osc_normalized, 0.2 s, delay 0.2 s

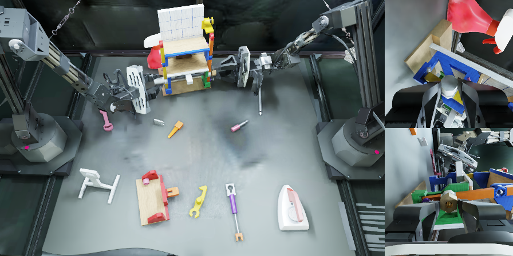R 266 -55 84, -23 97 -1, 9 3 100, 24. L 220 129 84, 76 -54 -35, 49 12 87, 19. Camera -428 0 810, 54 2 -84, 2 -100 -1

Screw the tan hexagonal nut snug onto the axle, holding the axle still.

[0.000, 0.000, -0.002, -0.149, 0.584, -0.006, 1.00, 0.000, 0.000, 0.000, 0.000, 0.000, 0.000, 1.00]
